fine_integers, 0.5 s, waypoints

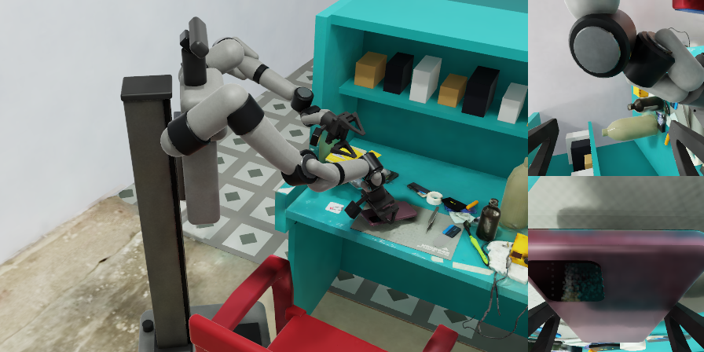R 595 29 35, 39 10 -92, -25 97 0, 78. L 497 72 274, 57 -79 -25, -14 20 -97, 90. Base. Camera 29 -1476 1248, 10 82 -56, 99 -12 0
59466,2878,3546,-3474,27111,765,7847,49698,7210,27403,-6767,21140,-16398,8961,0,0,0

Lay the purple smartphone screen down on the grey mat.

59733,3216,1597,-3639,27019,558,3714,50024,7309,27708,-6762,21038,-16346,8997,0,-2,-12
